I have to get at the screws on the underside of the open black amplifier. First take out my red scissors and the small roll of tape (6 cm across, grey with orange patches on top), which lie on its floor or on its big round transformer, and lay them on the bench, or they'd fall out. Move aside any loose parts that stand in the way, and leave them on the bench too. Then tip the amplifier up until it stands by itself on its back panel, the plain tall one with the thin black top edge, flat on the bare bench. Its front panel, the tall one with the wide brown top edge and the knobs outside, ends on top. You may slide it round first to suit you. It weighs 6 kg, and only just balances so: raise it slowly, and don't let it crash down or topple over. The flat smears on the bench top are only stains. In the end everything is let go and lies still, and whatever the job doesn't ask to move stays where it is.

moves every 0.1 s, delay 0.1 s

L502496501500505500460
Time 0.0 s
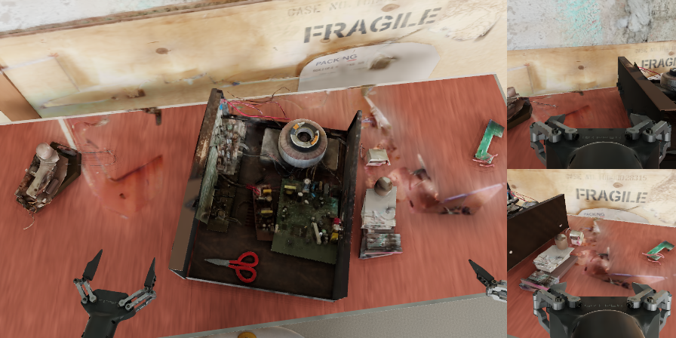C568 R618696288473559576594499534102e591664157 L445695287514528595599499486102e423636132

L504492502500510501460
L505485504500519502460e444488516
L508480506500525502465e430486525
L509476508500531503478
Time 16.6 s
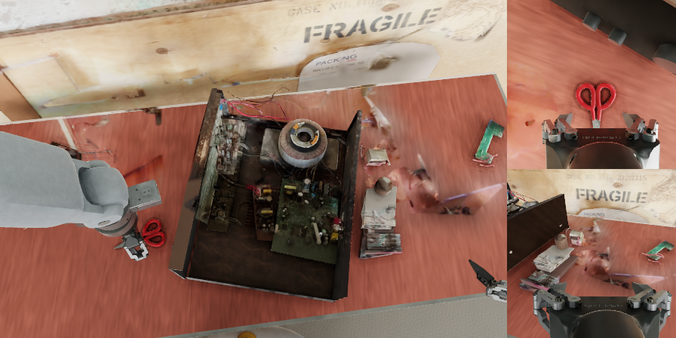C568 R618696288473559576594499534102e591664157 L442724299500600500537500407081e413562279

L511448511501499494500
L518439521503499490500e491460463
L523437526504498488500e488466461
L529439532505497488500
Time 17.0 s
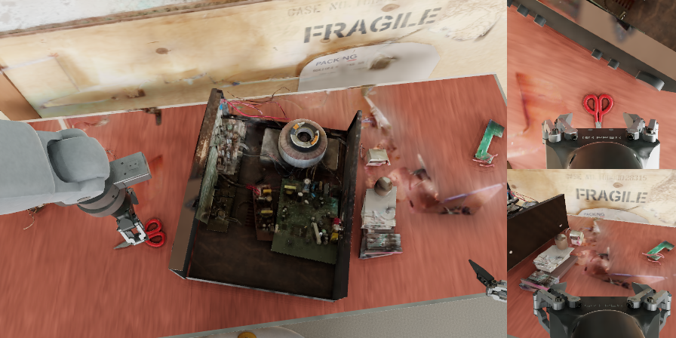C568 R618696288473559576594499534102e591664157 L448704304511599502538497407081e410551269

L535443536505497487500
L542452541505496489500
L546459546506495491500
L554470543506495492500
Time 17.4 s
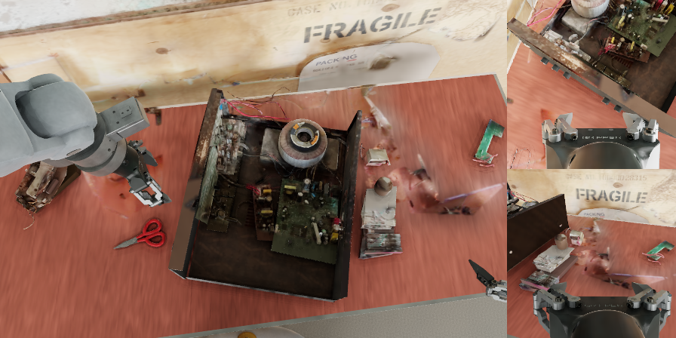C568 R618696288473559576594499534102e591664157 L464682318528596509542496409081e407544261

L559479541505494493500
L565488533505494493500e529504523
L569492530506494493500
L570500523506495494500
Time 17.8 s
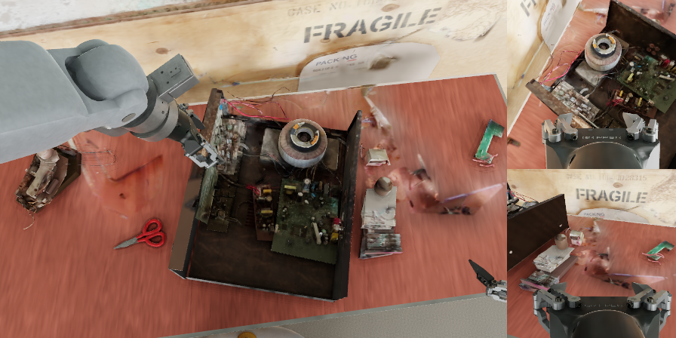C568 R618696288473559576594499534102e591664157 L489674333537591519550498414081e416545267

L571504521506495494500
L563514519504496495500e521529532
L555523519503498496500e516538535
L536526515501498497500
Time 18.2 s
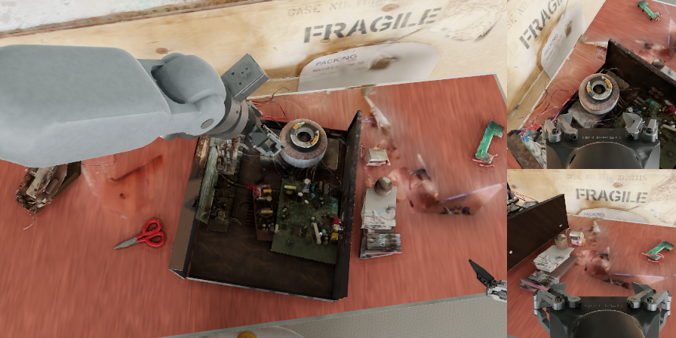C568 R618696288473559576594499534102e591664157 L515678341542586529556501417081e428552278

L524522511
L509512508
L504504503e495510505
L502499501e492507502
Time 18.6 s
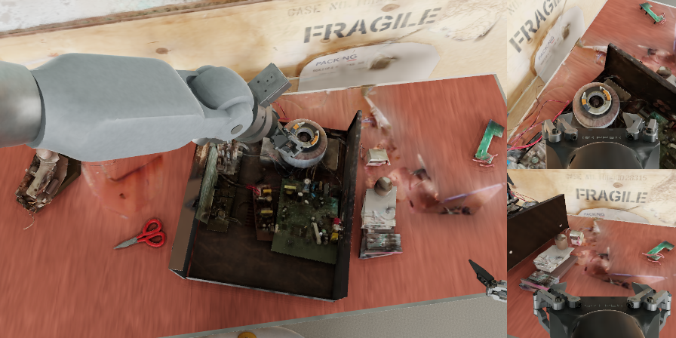C568 R618696288473559576594499534102e591664157 L524685344543585530557500418081e432561285

L501500500
hold
hold
hold
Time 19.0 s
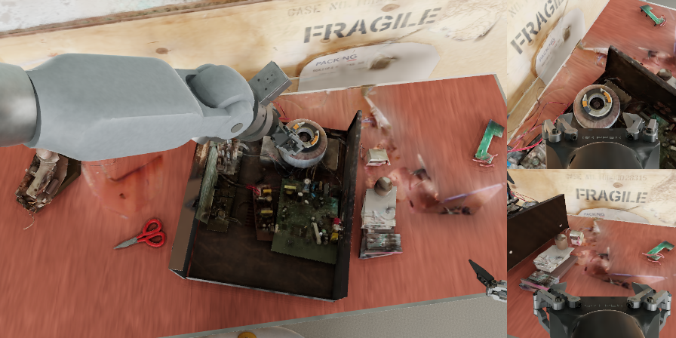C568 R618696288473559576594499534102e591664157 L524685344544585530557500418081e431563286

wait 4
L504507502
L508515505
L513523508
L515525511e503533516
L514526511e500537516
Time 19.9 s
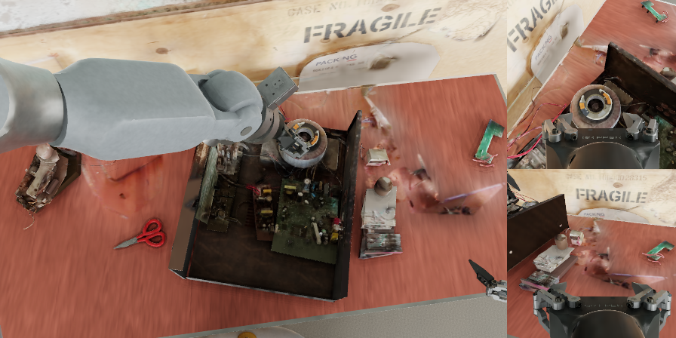C568 R618696288473559576594499534102e591664157 L528692346543585529556500417081e434568289

L513524510
L511518510
L509514508e502522507
L505507506e496516504
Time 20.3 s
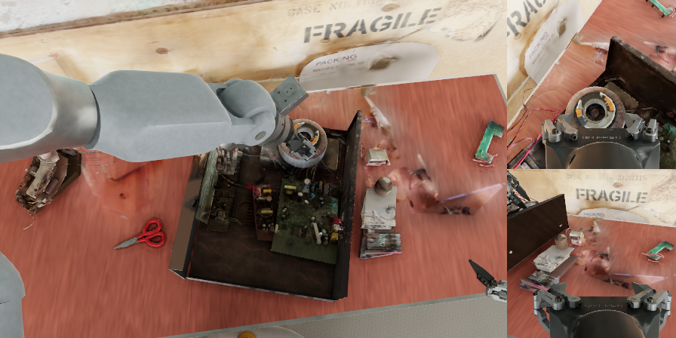C568 R618696288473559576594499534102e591664157 L533701349543585530556500417081e436579294

L501502502
L500498502
L499499502
hold
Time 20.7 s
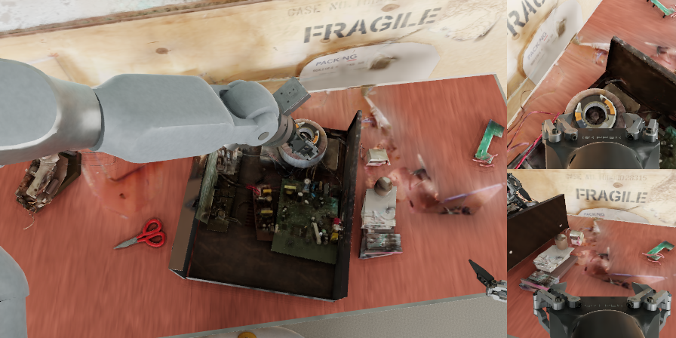C568 R618696288473559576594499534102e591664157 L534702350544585529557499418081e436583294

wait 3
L500500500501500500460
L500500500501500500460
L501500499500500500460
L500500500500500500460
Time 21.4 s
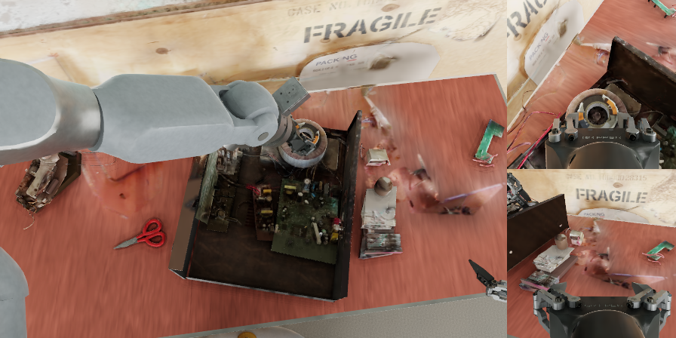C568 R618696288473559576594499534102e591664157 L533702350543585530557500418059e436582294

L500500500500500500460
L500500500500500500460
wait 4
L498490498
L495479496
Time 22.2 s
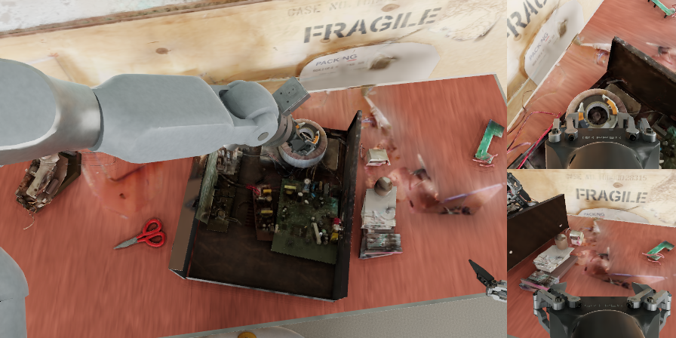C568 R618696288473559576594499534102e591664157 L533702350543585530557500418059e434581294

L484465494500502499490
L474459492500503498490e463476483
L454462494501506497490e449478476
L443469491501509495490
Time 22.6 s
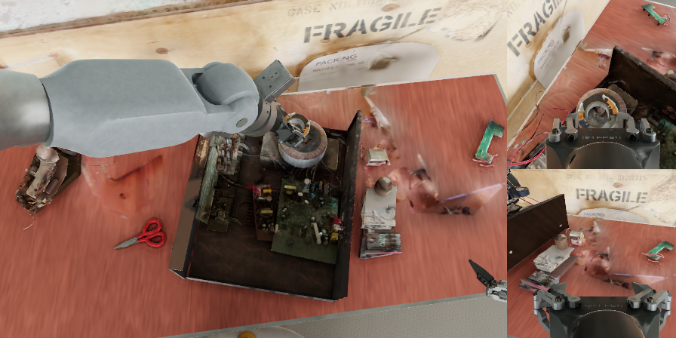C568 R618696288473559576594499534102e591664157 L524688349546584529554499416059e424574289

L433476493501509495490
L434478493500509496490
L432484495500507496490
L430489498501506496490
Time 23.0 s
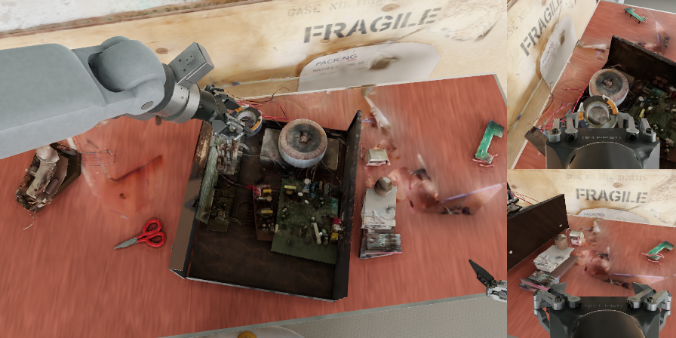C568 R618696288473559576594499534102e591664157 L495676346556580522540497409059e399569275

L429505499500503498490
L431514502
L438531502500496502490
L443541505500493503490
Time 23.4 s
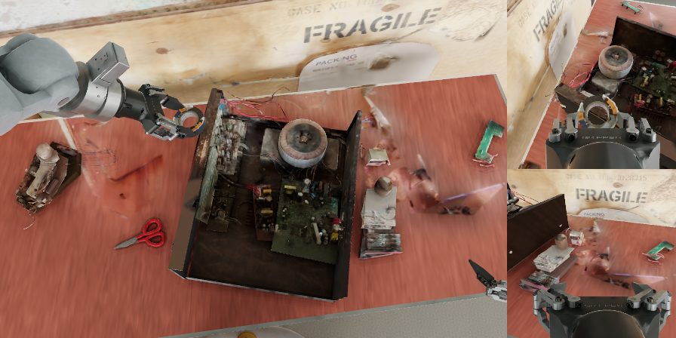C568 R618696288473559576594499534102e591664157 L470680347558579521538496408059e387572267

L455553502499492504490
L460558504499490505490
L468560502498491505490e496529509
L470560503498491505490e498531511
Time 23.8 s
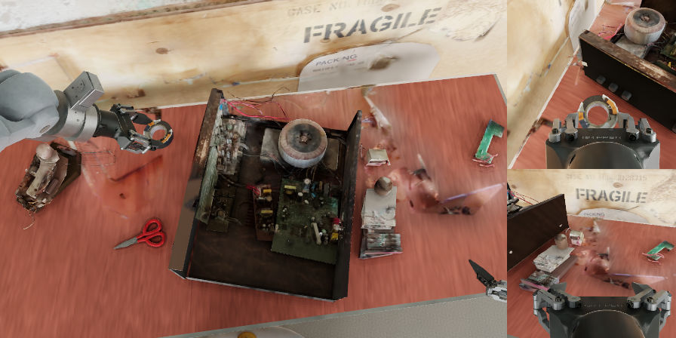C568 R618696288473559576594499534102e591664157 L452701349550582527549499413059e384580267

L479555503499493504490
L489549503500496502490
L497538502
L498531501
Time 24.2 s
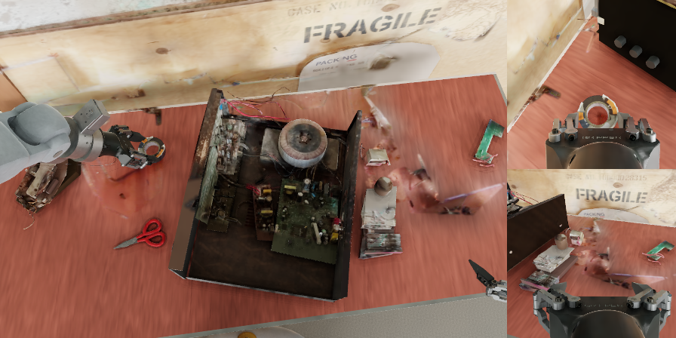C568 R618696288473559576594499534102e591664157 L445722350544585530556500417059e385590271

L500515502
L500505502
hold
hold
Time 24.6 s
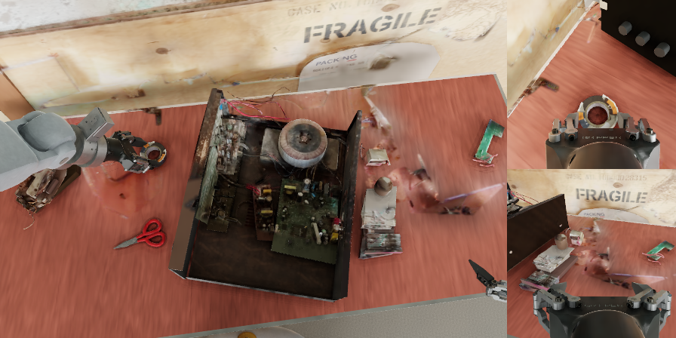C568 R618696288473559576594499534102e591664157 L444728350544585530556500417059e386594274

hold
hold
R500497502498496498462 L501501499500500500524
R500494504497491496462 L501501499500500500524
R501488508494484492472 L499491497500500500521
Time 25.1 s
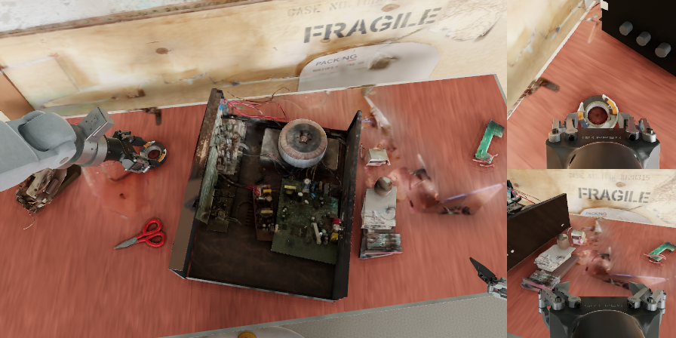C568 R618695288471560574593498537084e595662158 L444728350544585530556500417067e386594273

R501486510492480489490e564458521 L496481496500500500508
R499482516490476486500e575443532 L490467487501500500500
R497484516488473485500 L487459476502501500500
R493483522489472484500 L486456461505502499500
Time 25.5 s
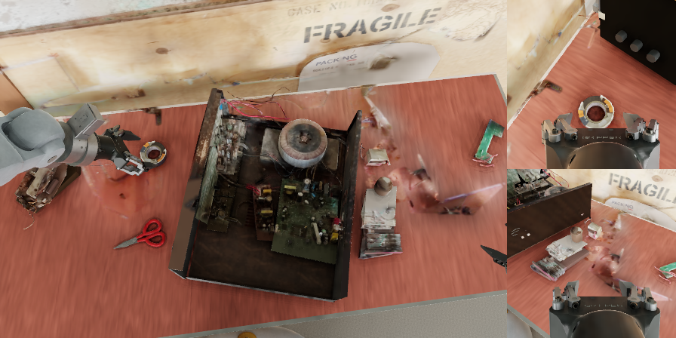C568 R617689293462574556576491564064e619646169 L441718347544584531556501417082e381589266

R492485526489472484500e554429567 L487456451507503498500
R481488535489473482500e545418580 L493460451511498491500
R474493541489474480500 L502460459516494484500
R464500545490477481500 L511474475517489478500e474577396
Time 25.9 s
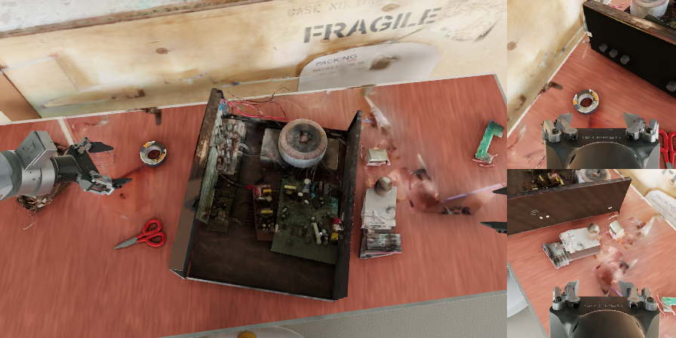C568 R612682306464589528544489589064e639617197 L434701332549575544558509419082e365589237

R462504549491481482500 L520484492517487474500
R459509548492485483500 L518492503515489480500
R477507529496492489500 L511501504509491488500e502475531
R476508528496494490500 L514506506509490486500e509467568
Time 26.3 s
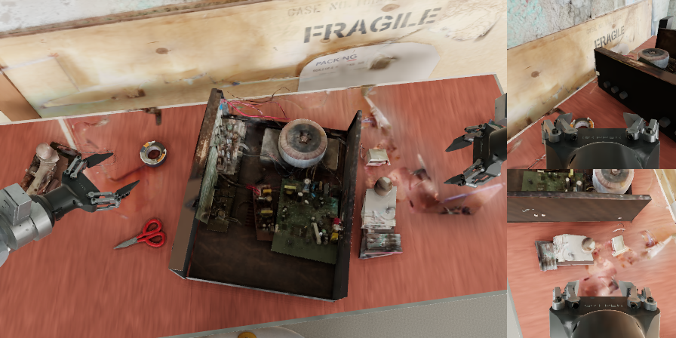C568 R595683326482598510517493598064e635587239 L441695329559544568574505433082e360604222

R468513539495494489500 L520516517511488486500
R454514550495490487500 L531533520508490488500e528520597
R465526541496493489500 L527531517504495493500e521533558
R473535531497496492500 L513524514502498497500
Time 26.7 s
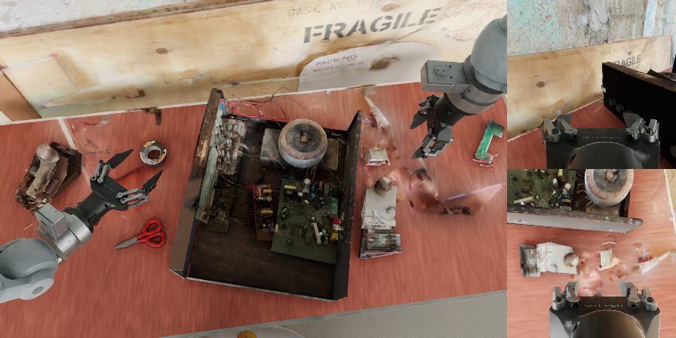C568 R583688340495600503507497600064e622581261 L450701336555526579582499443082e367601248

R488535516498498496500 L502511510
R495528507e485507516 L500504504
R501515502e493501506 L498500501
R502505500 Le497502493
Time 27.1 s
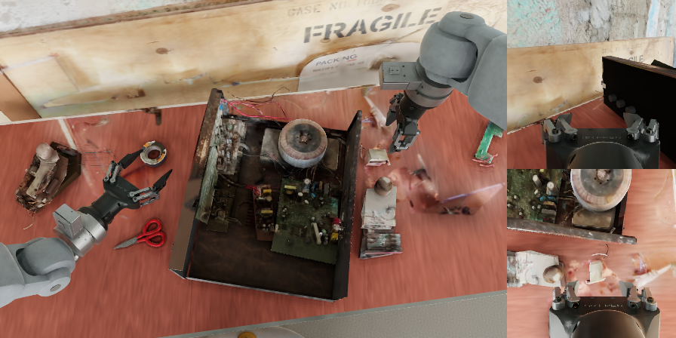C568 R578700347500600501504499600064e612584274 L452706339555524580583499444082e370607254

Le497502493
hold
hold
hold
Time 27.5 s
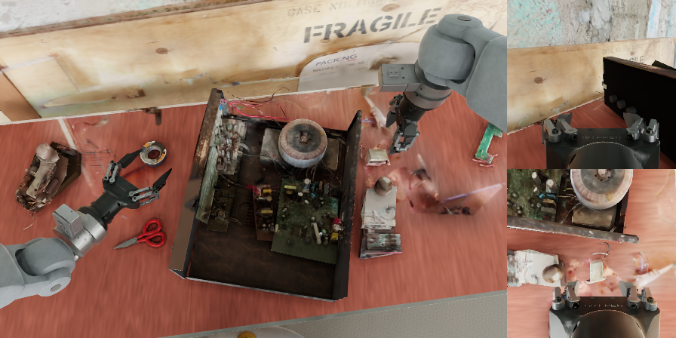C568 R579700346500600501504499600064e611584275 L452705339554524580583499444082e369608253

R500511500
R500522500501499499500
R500534496
R500539496499498500500
R500540496
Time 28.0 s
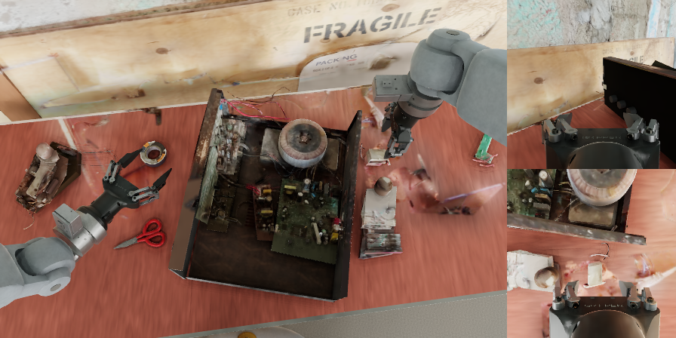C568 R578709347500600502503498600064e611588277 L452705339554524580583499444082e369608253

R501539497499499500500
R501532497
R501525498
R500512500
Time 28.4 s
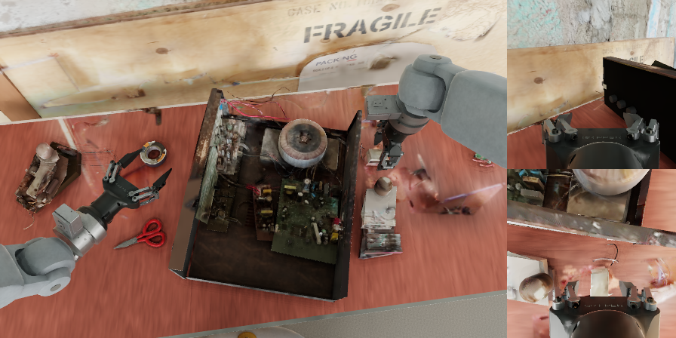C568 R579723346500600501502499600064e609596280 L452705339554524580583499444082e369608253

R499504500
hold
hold
hold
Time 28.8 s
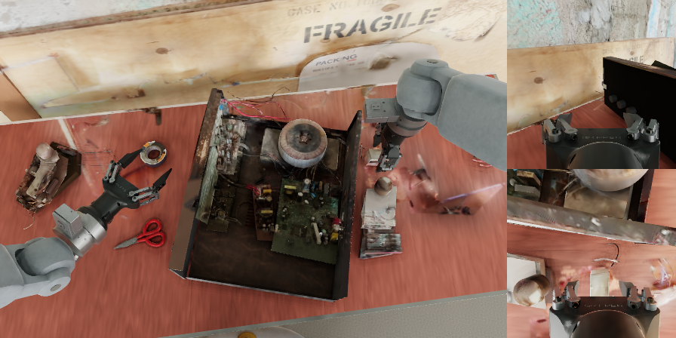C568 R579725346500600501502499600064e608597280 L452705339554524580583499444082e369608253

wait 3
R500500500500499500460
R500500500500499500460
R501500500500500499460
R501500499500500499464
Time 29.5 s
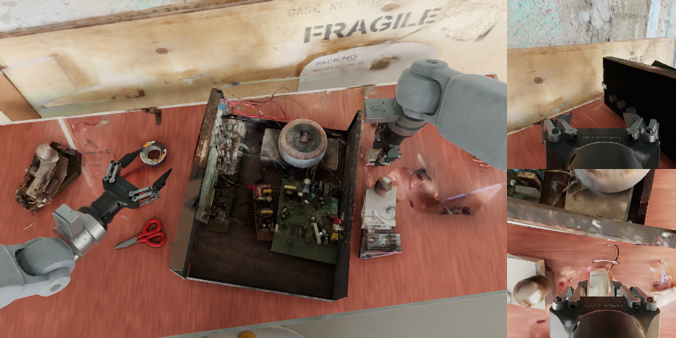C568 R579725346500600501501499600031e608597280 L452705339554524580583499444082e369608253

R501500499500500500473
R501500499500500500473
R501500499500500500473
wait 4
R501491500
R502483501
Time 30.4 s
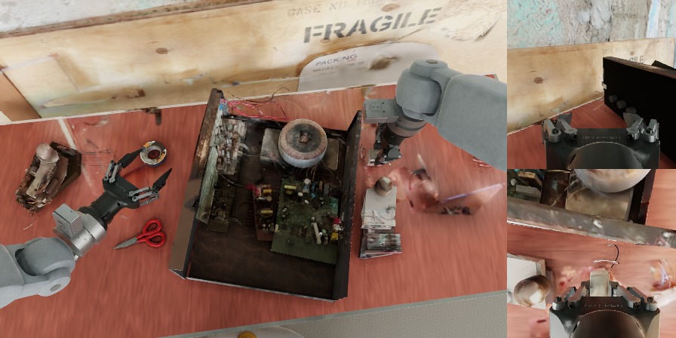C568 R579725345501600501501499600027e608597280 L452705339554524580583499444082e369608253

R518479504498500500490
R534481505496500500490
R554489510499505500490
R563495513502510501490
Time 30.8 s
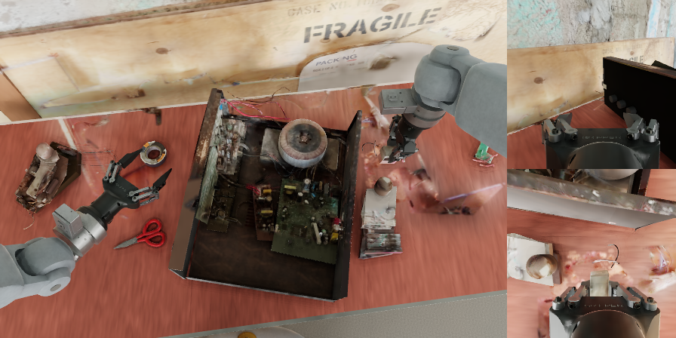C568 R587718346500600497501503600027e610594278 L452705339554524580583499444082e369608253

R566499510503508501490
R565501508503505499490
R554506506502502499490
R545512505
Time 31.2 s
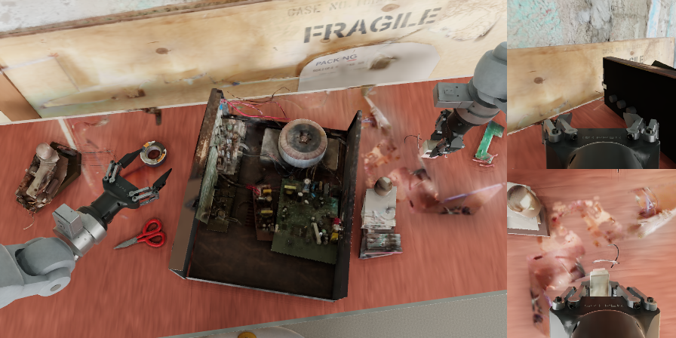C568 R612718348500600500509500600027e616597273 L452705339554524580583499444082e369608253

R526518502
R511521501
R499513502
R497504502
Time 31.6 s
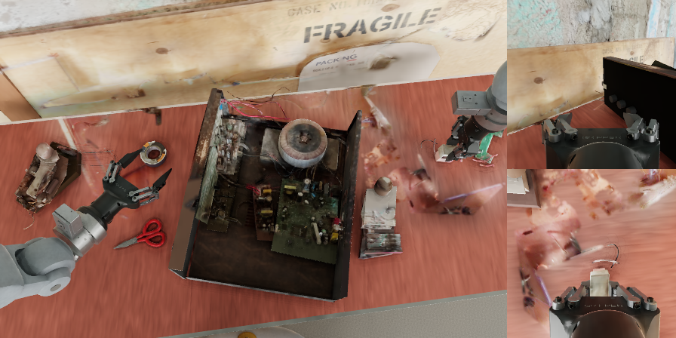C568 R622725348500600500510500600027e616602274 L452705339554524580583499444082e369608253

R497500502
R497500502
R498500502
R498500502
R498500501
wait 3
R499500500500500499540
R499500500500500499540
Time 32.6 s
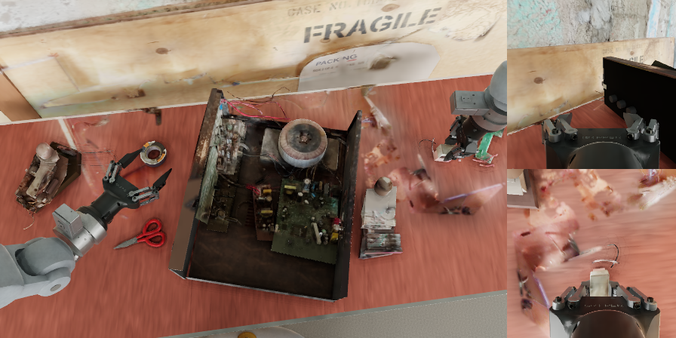C568 R621725349500600501510499600028e616602274 L452705339554524580583499444082e369608253

R500500500500500500540
R502499500500501500531
R502499500500501499518
R502500499500500499509
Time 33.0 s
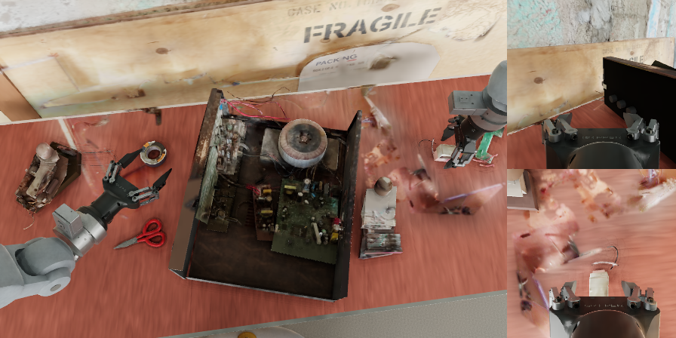C568 R621725349500600501510499600075e616602274 L452705339554524580583499444082e369608253

hold
hold
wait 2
R500490500
R500481500
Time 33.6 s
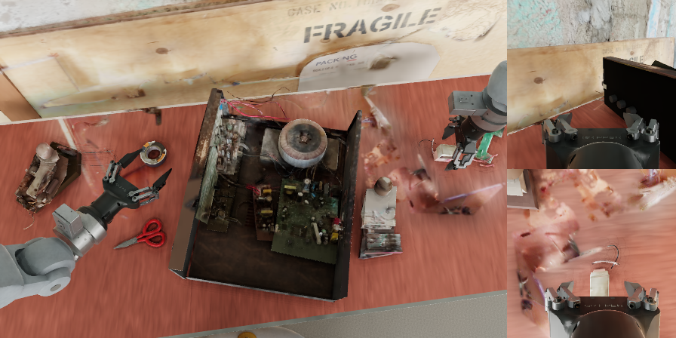C568 R621725349501600501510499600081e616601274 L452705339554524580583499444082e369608253

R497465499500498501500
R494456495500495501500
R481455486501483503500
R469459475500472504500
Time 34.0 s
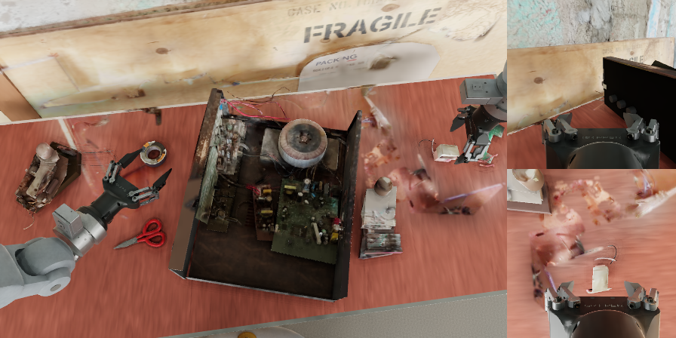C568 R619709347500600502498498600081e620592267 L452705339554524580583499444082e369608253

R460465466500468504500
R458466465502467503500
R454470460505467502500
R452472458507467500500
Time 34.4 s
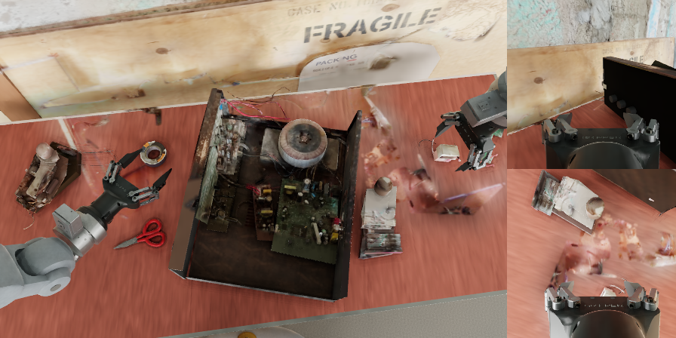C568 R606697336496600503459496591081e626583257 L452705339554524580583499444082e369608253

R452479456505467500500
R454483458503466501500
R459489461501467501500e509502482
R462493463500467500500
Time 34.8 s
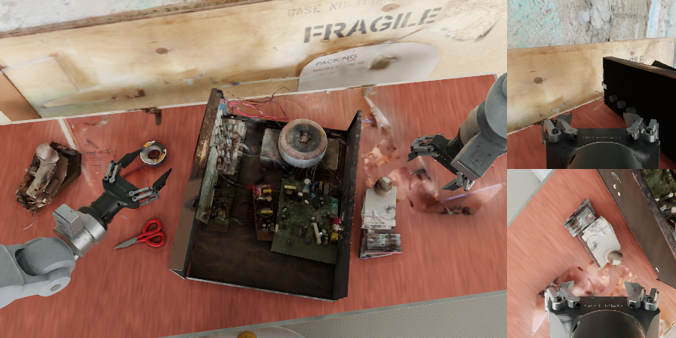C568 R588689320494600507422491561081e632580245 L452705339554524580583499444082e369608253

R468508470499472500500
R471522476499477500500
R483528484498487500500
R491526491498495500500
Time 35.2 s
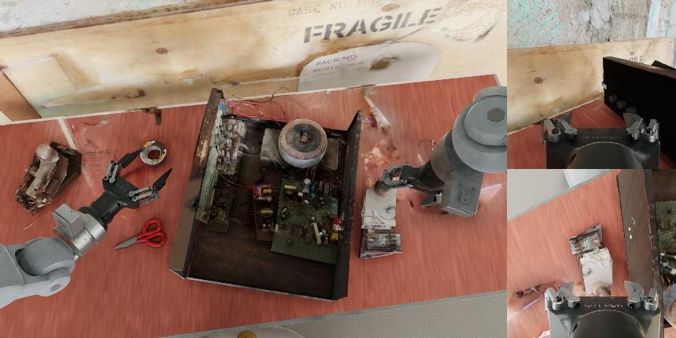C568 R576693311492600504405491530081e633581244 L452705339554524580583499444082e369608253

R499515498
R500506499
hold
hold
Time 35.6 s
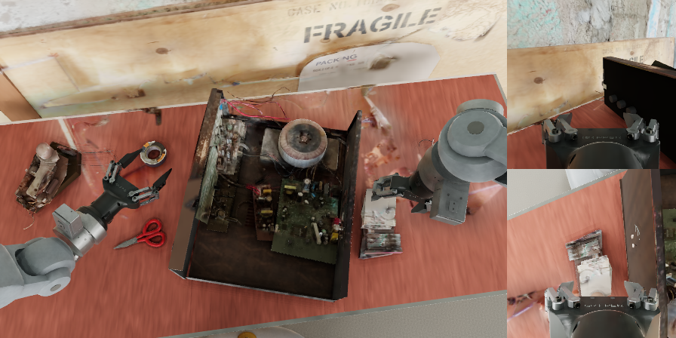C568 R574698309492600503404492527081e631583248 L452705339554524580583499444082e369608253

R500511501
R500522502
R500533500
R500539500
R500540499
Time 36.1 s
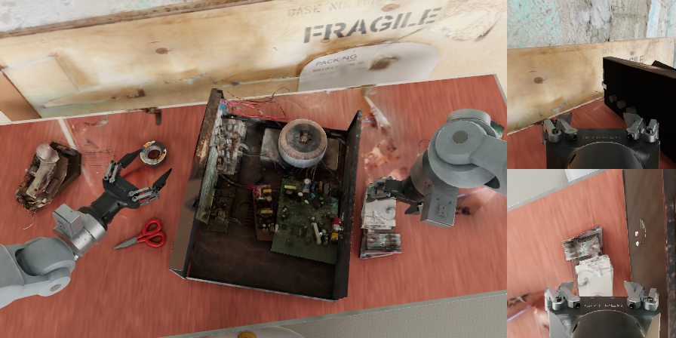C568 R574707310492600504404491527081e630585251 L452705339554524580583499444082e369608253

R500539499
R500532499
R500525498
R500513500
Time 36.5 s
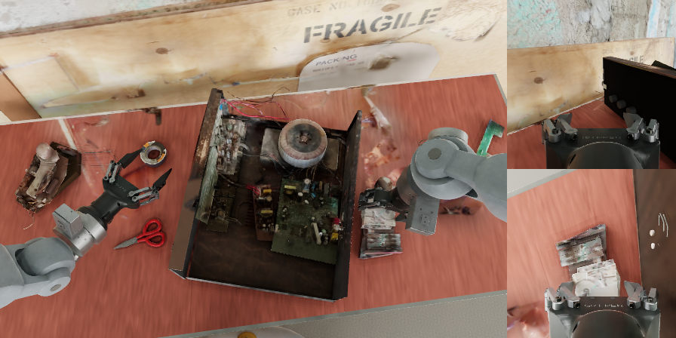C568 R573722310492600503404492527081e628590258 L452705339554524580583499444082e369608253

R501505500
hold
hold
hold
R500500500500500500460
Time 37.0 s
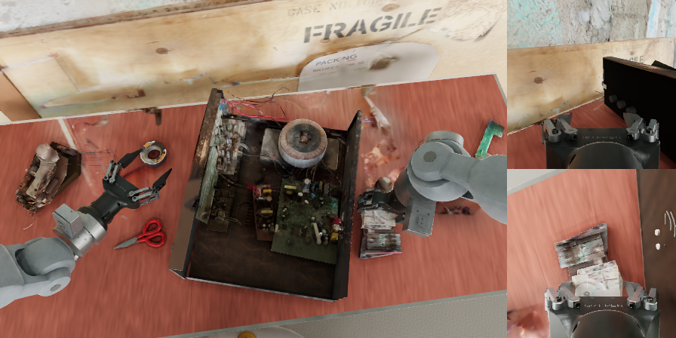C568 R574723310492600503404492527081e627591259 L452705339554524580583499444082e369608253

R500500500500500500460
R500500500500500500460
R501500499500500500460
R501500499500500500460
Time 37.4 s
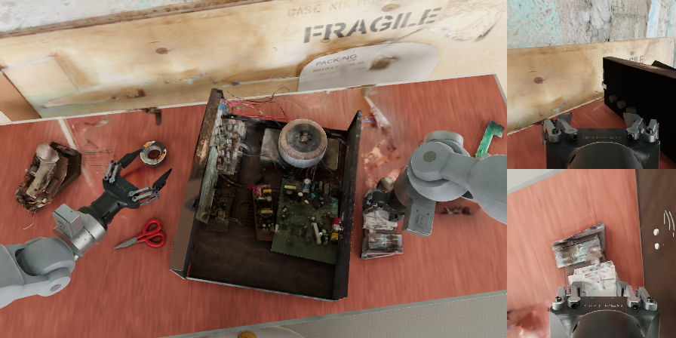C568 R573723310492600503404492527052e627591259 L452705339554524580583499444082e369608253

R501500499500500500460
R501500500500500500460
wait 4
R501491500
R502482500
R517478505501504500490
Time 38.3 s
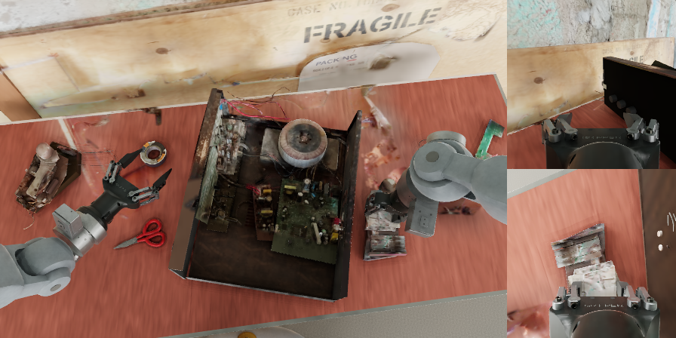C568 R575722309493600502404493527052e628590257 L452705339554524580583499444082e369608253

R533480509501508500490
R553489511501513500490
R562494514501514501490
R566497514501515500490
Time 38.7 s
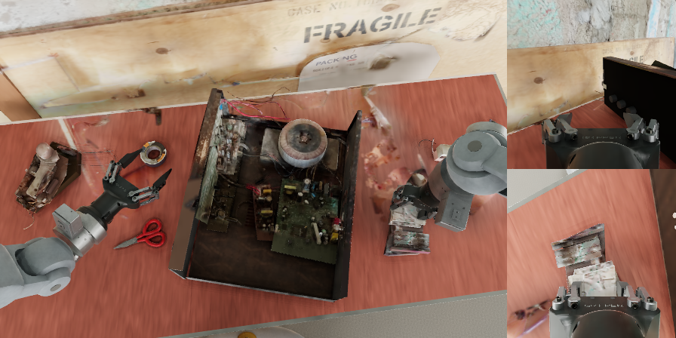C568 R590716310493600502408493539052e633589247 L452705339554524580583499444082e369608253

R565497514502515500490
R555502513501513500490
R548508512501512500490
R525514508501506500490
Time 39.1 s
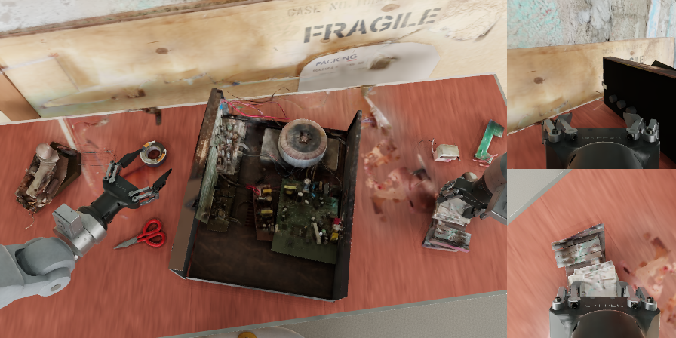C568 R615717313494600504417493555052e637592239 L452705339554524580583499444082e369608253

R509519504
R498512502
R499503504
R499499504
